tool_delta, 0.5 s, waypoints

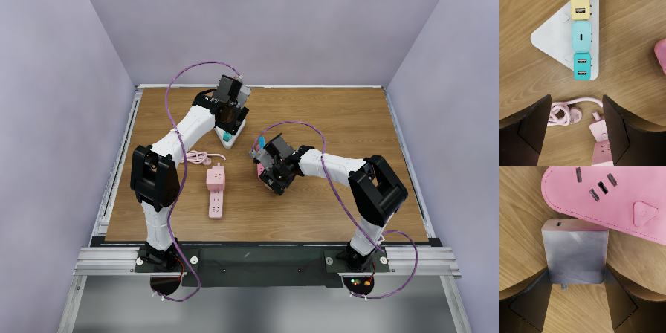R 104 921 418, -27 94 19, 59 0 81, 52. L -86 786 596, 10 81 58, 87 21 -45, 56. Camera 940, 0 88 48, 100 0 0

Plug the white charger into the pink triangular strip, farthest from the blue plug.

R514498460502501499459 L472514475483514500501
